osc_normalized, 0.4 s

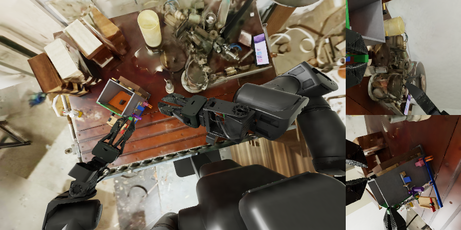R 350 167 291, 47 67 -58, -53 73 42, 20. L 316 306 252, 69 -65 -33, -71 -70 -10, 13. Camera 288 136 700, 1 1 -100, -25 -97 -1

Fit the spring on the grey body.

[0.000, 0.000, 0.000, 0.000, 0.000, 0.000, 0.56, 0.017, 0.016, 0.001, -0.038, 0.044, 0.013, 1.00]
